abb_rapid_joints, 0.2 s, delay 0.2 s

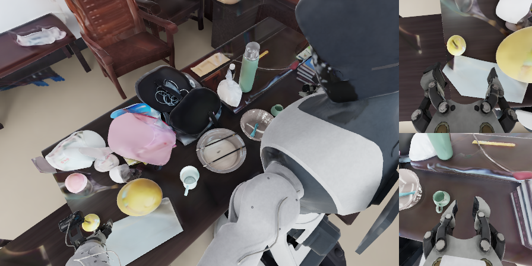R joints -154 -60 135 -114 -47 -29 1, 230 -480 133, 86 14 -50, 17 -99 0, 35. L joints -21 13 45 -78 11 -26 -18, 322 646 123, 58 -4 -82, -7 -100 0, 99. Camera 15 410 982, 38 -33 -87, -65 -76 0
T_ROB_R: MoveAbsJ [-153.6,-60.4,135.0,-113.9,-46.9,-29.0,1.1], vmax, fine, tool0;
T_ROB_R: g_MoveTo 35.2;
T_ROB_L: MoveAbsJ [-21.4,12.9,45.5,-78.4,11.4,-25.5,-17.7], vmax, fine, tool0;
T_ROB_L: g_MoveTo 98.8;

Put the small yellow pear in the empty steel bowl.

T_ROB_R: g_MoveTo 34.7;
T_ROB_L: MoveAbsJ [-21.5,6.9,50.8,-73.1,6.6,-24.3,-13.6], vmax, fine, tool0;
T_ROB_L: g_MoveTo 97.6;
